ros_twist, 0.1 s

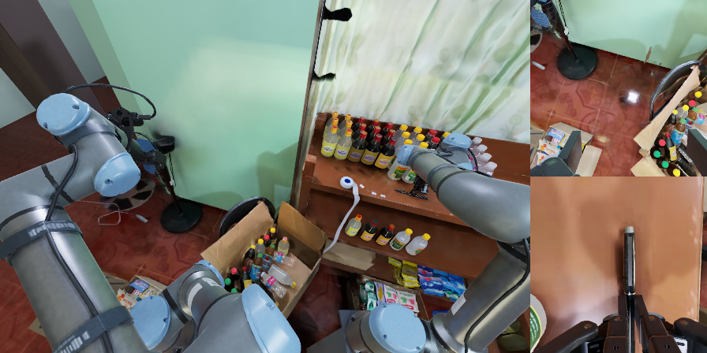R 536 -659 452, 0 0 -100, -95 33 0, 9. L 376 395 746, 48 0 -88, 2 -100 1, 88. Camera -109 41 1237, 68 -1 -74, 1 -100 3

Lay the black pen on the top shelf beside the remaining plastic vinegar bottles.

right_twist: {linear: {x: 0.002, y: 0.007, z: 0.000}, angular: {x: 0.00, y: 0.00, z: 0.00}}
right_gripper: {position: 0.036}
left_twist: {linear: {x: 0.000, y: 0.000, z: 0.000}, angular: {x: 0.00, y: 0.00, z: 0.00}}
left_gripper: {position: 0.088}
